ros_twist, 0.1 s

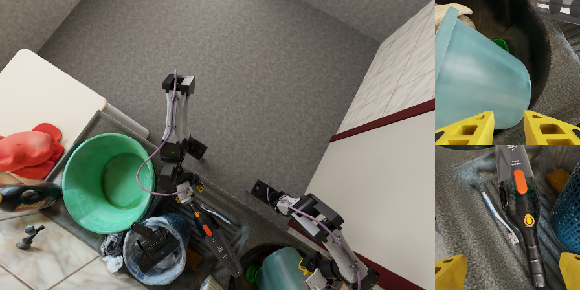R 180 -81 217, 38 69 -62, 87 -49 0, 74. L 178 443 264, 57 -26 -78, -41 -91 0, 23. Camera 62 -24 1149, -13 -8 -99, -54 84 0

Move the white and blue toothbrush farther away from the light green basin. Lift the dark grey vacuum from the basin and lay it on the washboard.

finished: true
